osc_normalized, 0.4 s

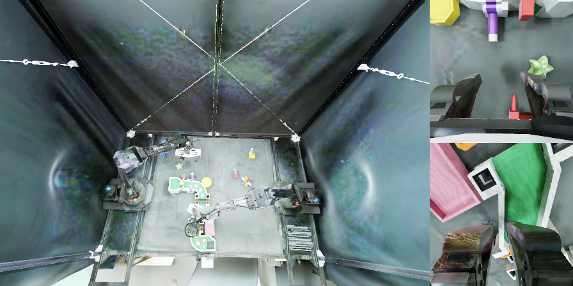R -96 46 40, 13 -7 -99, 45 89 -1, 6. L 202 150 76, -17 -4 -98, -1 100 -4, 60. Camera -234 9 1226, 45 -1 -90, 2 -100 2

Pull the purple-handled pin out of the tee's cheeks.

[0.001, 0.001, 0.000, -0.002, 0.000, 0.007, 1.00, -0.202, -0.079, -0.020, 0.018, 0.103, 0.007, -0.85]
